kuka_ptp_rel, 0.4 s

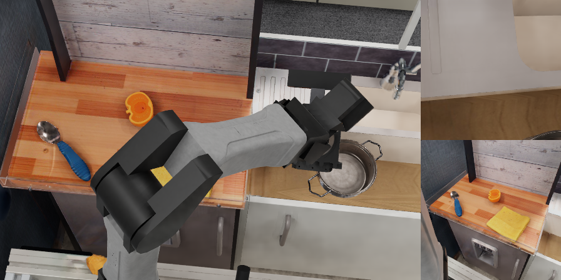R joints -47 100 62 -25 -12 -42, 264 -276 124, 47 -20 -86, -9 -98 17, 4. Camera -203 -152 1128, 44 5 -90, 11 -99 0

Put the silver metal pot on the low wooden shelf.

PTP_REL {A1 -0.58, A2 11.48, A3 0.88, A4 9.93, A5 0.20, A6 0.21}
GRIP(0.0)
